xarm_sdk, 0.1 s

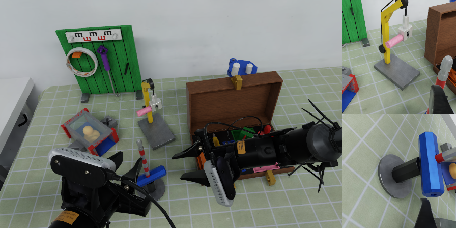R 293 31 99, 10 88 -47, 61 32 72, 46. L 240 126 211, 88 -34 -34, -37 -93 -1, 31. Camera 18 34 588, 66 3 -75, -1 -100 -5
right.set_servo_cartesian([293.1, 30.7, 98.8, 123.1, -30.3, 155.4])
right.set_gripper_position(388)
left.set_servo_cartesian([239.9, 126.1, 210.9, -179.2, -70.1, -22.3])
left.set_gripper_position(265)

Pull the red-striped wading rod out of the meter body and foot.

right.set_servo_cartesian([291.3, 44.8, 90.7, 123.0, -31.0, 155.8])
left.set_servo_cartesian([255.3, 122.3, 209.5, -180.0, -70.7, -21.0])
left.set_gripper_position(269)
